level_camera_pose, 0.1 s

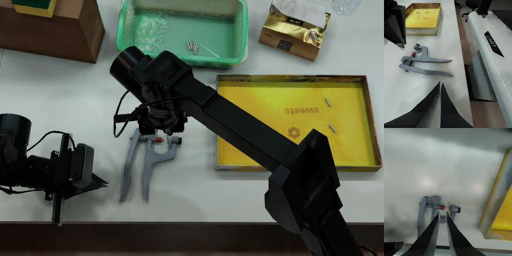R -46 795 336, -4 99 11, 99 3 10, 13. L -158 809 226, 83 56 -1, -2 1 -100, 0. Camera 850, 2 92 39, 100 -2 0
R488699334496599511599503510013 L461702306583556499498501400000

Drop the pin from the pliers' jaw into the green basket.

R491701335500600509600500508012
